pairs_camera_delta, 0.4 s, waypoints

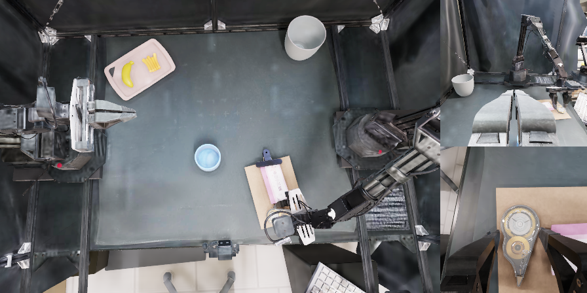R 184 214 850, -47 23 85, -25 -96 12, 46. L -190 -70 580, 100 -7 4, 8 97 -21, 0. Camera 897, 0 -19 -98

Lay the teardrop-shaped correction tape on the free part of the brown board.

R: position x=+0 y=+0 z=+0 grip=+15 | L: position x=+0 y=+0 z=+0 rotation rx=+0.0 ry=+0.0 rz=+0.0
